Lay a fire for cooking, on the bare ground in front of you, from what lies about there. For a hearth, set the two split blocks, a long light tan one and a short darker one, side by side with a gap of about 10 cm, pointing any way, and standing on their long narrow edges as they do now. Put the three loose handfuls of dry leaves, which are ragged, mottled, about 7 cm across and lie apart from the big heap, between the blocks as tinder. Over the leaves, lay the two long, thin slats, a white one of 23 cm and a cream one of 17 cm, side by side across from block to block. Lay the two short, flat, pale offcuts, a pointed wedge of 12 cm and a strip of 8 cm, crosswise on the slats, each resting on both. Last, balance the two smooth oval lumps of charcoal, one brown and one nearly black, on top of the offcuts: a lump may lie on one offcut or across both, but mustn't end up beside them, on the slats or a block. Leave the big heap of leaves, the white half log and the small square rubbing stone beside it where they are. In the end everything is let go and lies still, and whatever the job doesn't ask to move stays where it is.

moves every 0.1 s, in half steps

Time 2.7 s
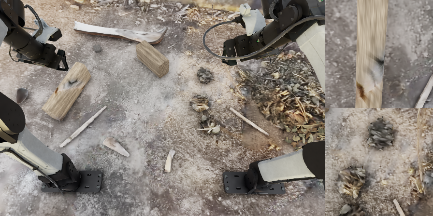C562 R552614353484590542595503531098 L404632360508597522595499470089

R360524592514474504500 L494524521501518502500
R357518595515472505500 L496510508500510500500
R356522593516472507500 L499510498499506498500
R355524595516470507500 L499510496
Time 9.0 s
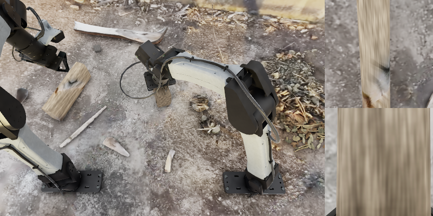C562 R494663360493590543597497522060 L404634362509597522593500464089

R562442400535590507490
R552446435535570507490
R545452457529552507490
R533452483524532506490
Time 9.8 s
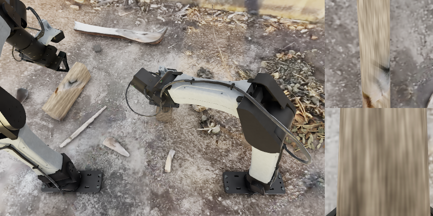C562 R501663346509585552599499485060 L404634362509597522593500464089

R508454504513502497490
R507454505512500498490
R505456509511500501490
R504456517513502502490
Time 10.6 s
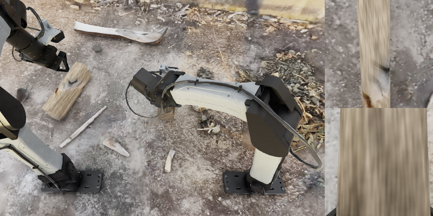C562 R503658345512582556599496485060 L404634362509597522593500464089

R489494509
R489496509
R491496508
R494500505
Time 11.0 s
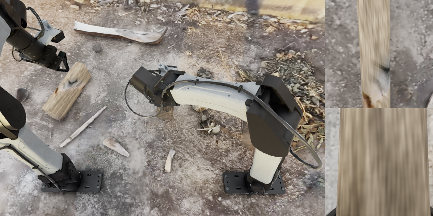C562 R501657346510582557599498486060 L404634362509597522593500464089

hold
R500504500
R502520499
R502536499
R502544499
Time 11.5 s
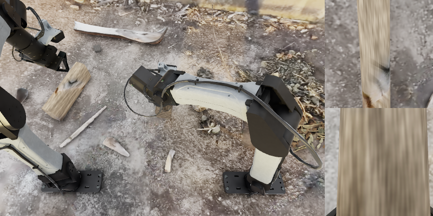C562 R500657347508581558599500486060 L404634362509597522593500464089

R506554498
R509548495495502494490
R509542495495502494490
R510538494495502494490
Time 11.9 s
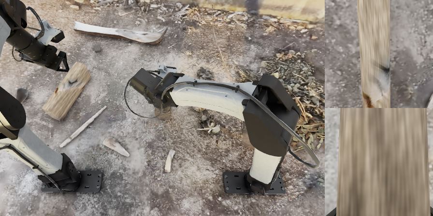C562 R500659347508581558599501486060 L404634362509597522593500464089

R510534494495502494490
R512534492495502494490
R512534492495502494490
R512532492495500494490
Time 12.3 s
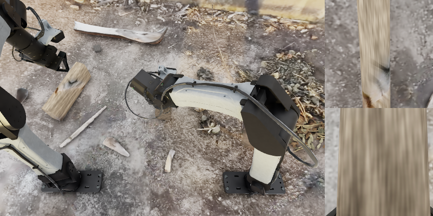C562 R501661347509581558599500485060 L404634362509597522593500464089

R508522494496500495490
R505510496
R505510496
R505510496497500497526
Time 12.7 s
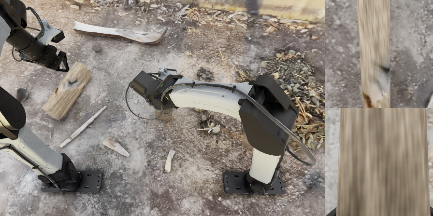C562 R501662347509581558599499485063 L404634362509597522593500464089

R505510496497500497526
R503510495496500498518
R504514489490498498500
R504516486490498498500
R504516486490498498500
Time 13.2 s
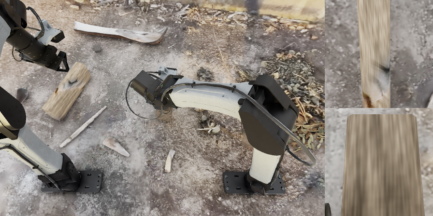C562 R501661348510580560599500484084 L404634362509597522593500464089

R501492486490498498500 L495524488
R501466489492498499500 L488548476
R496434493 L486580468
R493410498 L484594469
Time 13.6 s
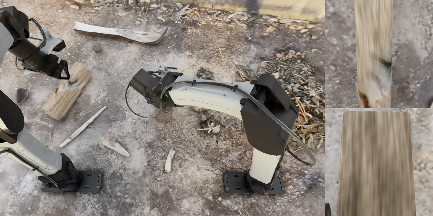C562 R502658347512581557599497485084 L402643357509598519594498466089

R528410518490492503500 L491600487506502500500
R566418538480484501500 L496602501510502502500
R611444563470472499513 L498582513510504502500
R626466577463462500513 L499562517511504501500
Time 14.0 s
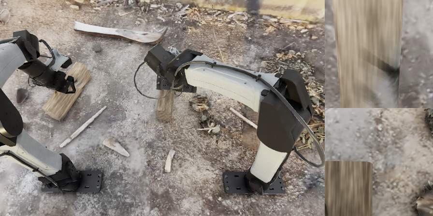C562 R515650356512587549599494486094 L401658354508598519594498467089

R620492577460450502507 L497544518510504502500
R610506574460442505500 L501544510506504500500
R588516567462438508500 L503536500
R573530561464438510500 L503528497
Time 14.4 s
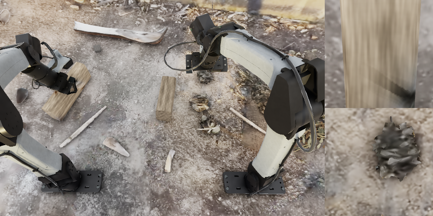C562 R539652371505595532600494502097 L400661357507597524594502467089

R545534541471448509500 L505524493496504498491
R525526526482458510500 L506524492495504497491
R499508508491470508500 L507524489493502498482
R483492504498476510500 L507524489492502496482
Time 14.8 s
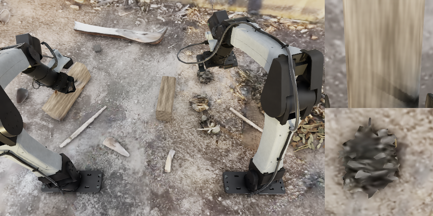C562 R548658375500598521599496517097 L400662358507597524594502466070

R477486504501484507500 L507522489493502498482
R480486504501488507500 L506514492496502498482
R481488503501492507500 L505506493499502498482
R483488504501494507500 L503500500500502500482
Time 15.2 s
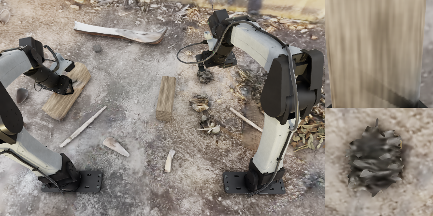C562 R547657375498598521598498521097 L401665356508597522594500466046

R485490504502496506500 L501496502502502499482
R490494501 L501496502502502499491
R494500500 L501496502502502499491
R494500500 L501498502502502499491
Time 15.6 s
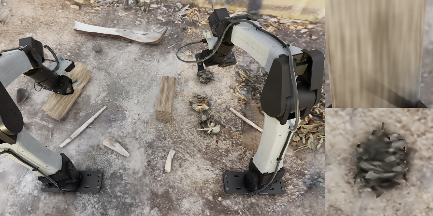C562 R546656376495598522598500522097 L401665356508597522594500466046

L501498502
L501496502
L503496503
L504474502
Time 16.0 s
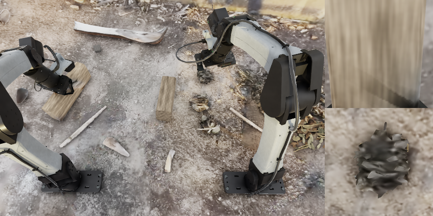C562 R545656376495598522597500522097 L401665356508597522594500466046

L504450502
L540430500502496499490
L575412502503492500490
L619414504508486501490
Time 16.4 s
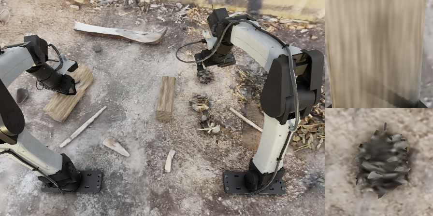C562 R545656376495597522597500522097 L407662353509599515594497465046

L647416506514480501490
L651428505517472501490
L646444505517466501490
L639464503515462503490
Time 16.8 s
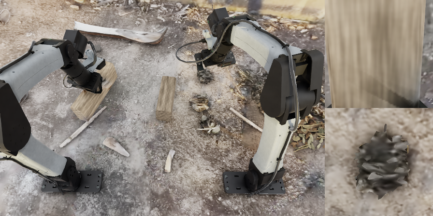C562 R545656376495597522597500522097 L435658351508599515594498465046

L636474505517460501490
L623482511517460501490
L612490523517462499490
L581490534520466499490
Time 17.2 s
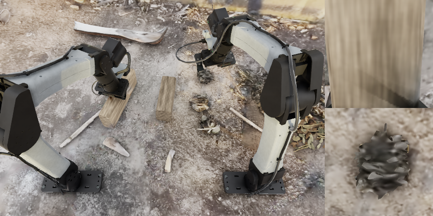C562 R545656376495597522597500522097 L457662346504599512596499473046

L560480543524470498490
L534468547526476496490
L522466544523482496490
L512464542520486496490
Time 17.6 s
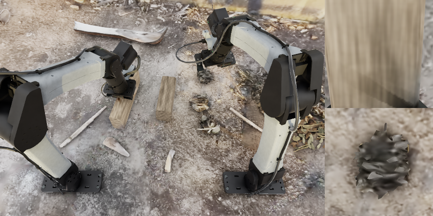C562 R545656376495597522597500522097 L461663346503599514598500480046

L508462540519488497490
L508462540519490497490
L508462538520492499490
L506466532517494499490
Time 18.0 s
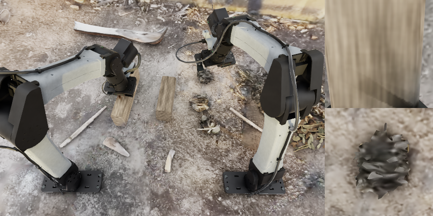C562 R545656376495597522598500522097 L462661349503598518599500483046

L504474523514496498490
L503482513509498498490
L502486506506500498490
L503486503
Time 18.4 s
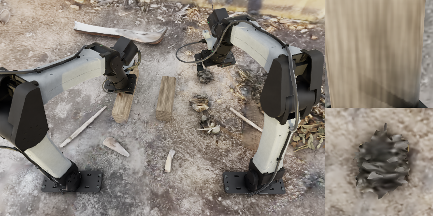C562 R545656376495597522598500522097 L462660351502598521599501485046

L504488502
L504504502
L503520503
L501530502
L497540497
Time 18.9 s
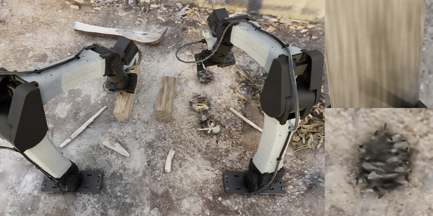C562 R545656376495597522598500522097 L463661353504597524599500485046

L494536490
L494528490
L495524491
L495522491
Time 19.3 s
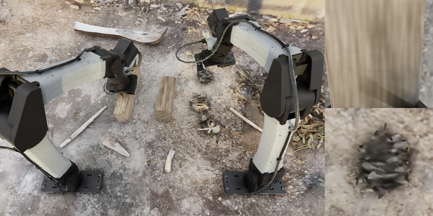C562 R545656376495597522598500522097 L463662353504597525599499485046

L494522490
L494524490495500504490
L494520490495500504490
L496514493
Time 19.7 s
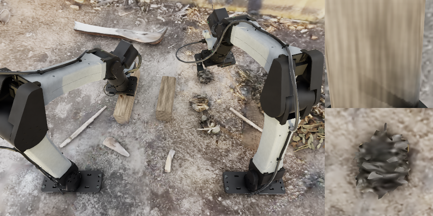C562 R545656376495597522598500522097 L462664352504597524599500485046

L497510497
L500508500
L500506500498500501526
L499506498498500501526
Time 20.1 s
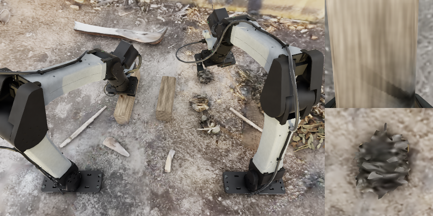C562 R545656376495597522598500522097 L463663352504597525599500485061

L497506497496500501518
L495510488491500502500
L494510487491500502500
L494510487491500502500
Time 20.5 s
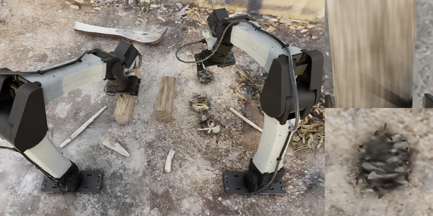C562 R545656376495597522598500522097 L463663353504596526599500485070

L495486488491500502500
L497462490493500501500
L499430493
L498414491
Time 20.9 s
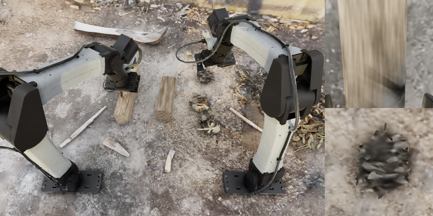C562 R545656376495597522598500522097 L463657353503597525599501485070

L499384483
L501362476
L512366458
L521386438493500501500
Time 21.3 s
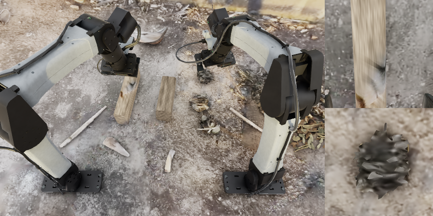C562 R545656376495597522598500522097 L466636354506596528599499484070

L523442425488500505500
L519480429488498508500
L504500452491496508500
L494500474495494504500
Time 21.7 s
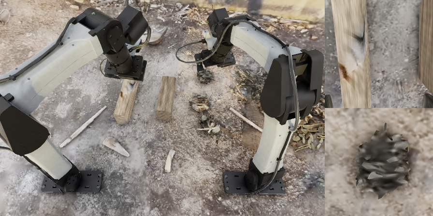C562 R545656376495597522598500522097 L471631345505597523598500482070

L488498489500494503500
L488496495
L489496496
L490496495
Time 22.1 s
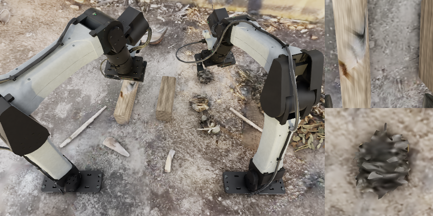C562 R545656376495597522598500522097 L471631345504597523599500484070

L490496495
L493498495
L495502497
L497504500
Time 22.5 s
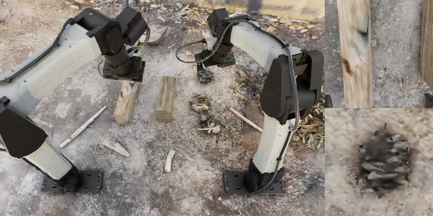C562 R545656376495597522598500522097 L470630344503597524599500484070

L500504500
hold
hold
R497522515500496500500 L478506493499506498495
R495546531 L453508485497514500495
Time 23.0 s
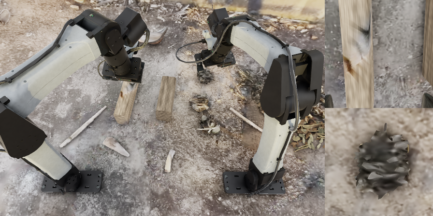C562 R545656376495597522598500522097 L469631344503597523599501484069

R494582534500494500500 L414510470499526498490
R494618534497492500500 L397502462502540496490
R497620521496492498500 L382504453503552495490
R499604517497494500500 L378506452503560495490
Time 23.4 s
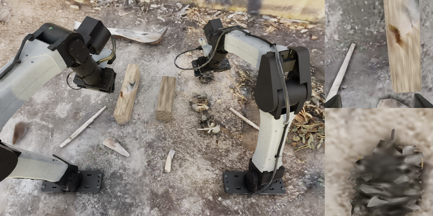C562 R544670378495598520597500524097 L446633336503598521597502474053

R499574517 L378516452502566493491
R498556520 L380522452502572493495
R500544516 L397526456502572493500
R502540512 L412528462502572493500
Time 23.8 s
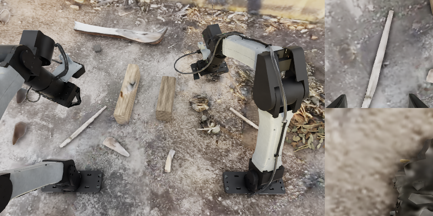C562 R544673379495597522597500525097 L422637328507598519590502456047

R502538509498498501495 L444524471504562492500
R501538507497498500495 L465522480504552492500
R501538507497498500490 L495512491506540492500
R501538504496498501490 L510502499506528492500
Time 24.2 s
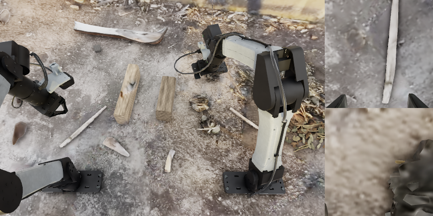C562 R544674380495597524597499524087 L413641323511598517580502440047

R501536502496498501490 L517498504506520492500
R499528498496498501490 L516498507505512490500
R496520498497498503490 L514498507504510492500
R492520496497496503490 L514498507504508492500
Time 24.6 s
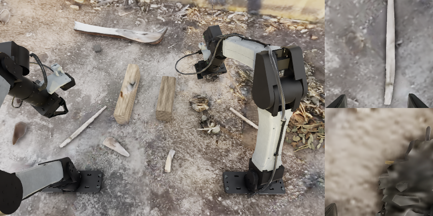C562 R546676381497597523597498524073 L414640323512598517577502436047

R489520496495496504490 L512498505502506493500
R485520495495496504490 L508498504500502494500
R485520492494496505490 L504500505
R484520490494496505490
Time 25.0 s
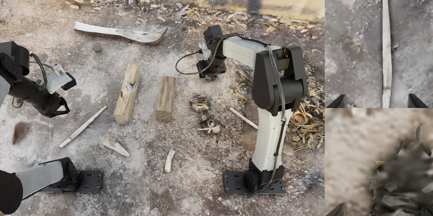C562 R546676382497597525597497524058 L416640324515597518576500435047

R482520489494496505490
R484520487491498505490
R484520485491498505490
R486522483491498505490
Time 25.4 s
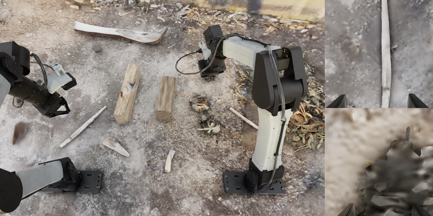C562 R546676383497596526597497524044 L416641324516597517576499435047

R484522482491498505490
R486522480488498505490
R485522479488498505490
R486522478488498505490
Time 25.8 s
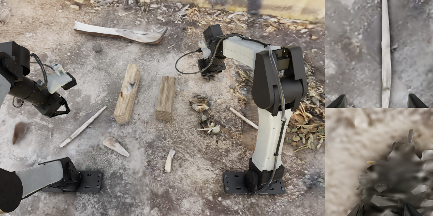C562 R546675384496596528597497525033 L416641324516597517576499435047

R489524475487498503490
R490526472485498504490
R491526471484498503490
R491526471484500503490
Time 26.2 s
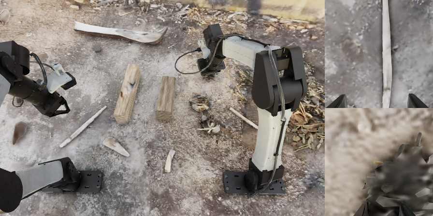C562 R545675384496596529597497526025 L416640324516597517576499435047

R493528470484500503490
R493530467483500504490
R494530465481500503490
R496530464481500503490
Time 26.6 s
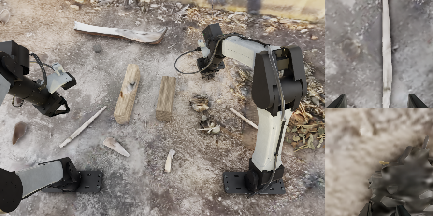C562 R545674385495595530596497526020 L416640324516597517576499435047

R496530464481500503490
R497532466481500503495
R499532464481500503491
R499532464481502503495
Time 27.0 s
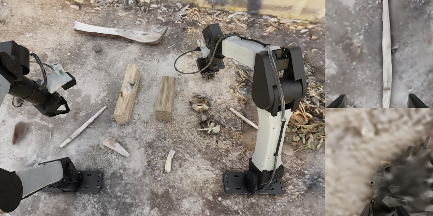C562 R544674385495595530596497526018 L416640324516597517576499435047

R499532464481502503495
R499534464480502501495
R504534465480502498505
R507534465482502497505
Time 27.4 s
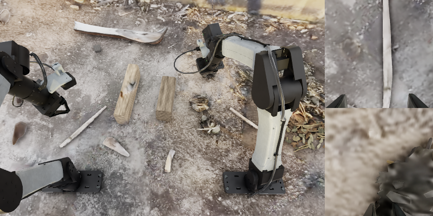C562 R543674385493595529596499527014 L415640324516597517576500435047

R508532467482502497500
R507532468482502497505
R508532467483504496500
R510532468483504496505
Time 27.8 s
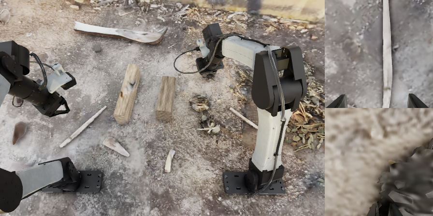C562 R543674385492595529596500527010 L415640324515597517576500435047

R510532468483504496500
R511532467483504496505
R513532468482504494500
R513532468482502494505
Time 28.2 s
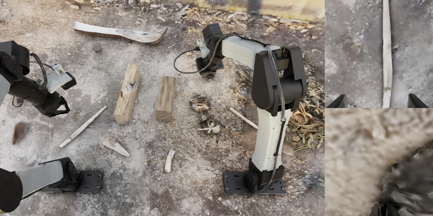C562 R542674385491595529596501527006 L415640324515597517576500435047

R513532468484502493500
R513532468484504493505
R514532470484504493500
R515532469484504493505
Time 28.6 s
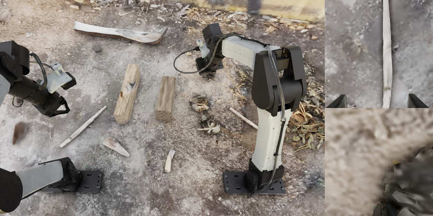C562 R542674385490595529596502527003 L415640324515597517576500435047

R515532469484504493500
R517532470485504492505
R517532470485504492505
R517532470484504490500
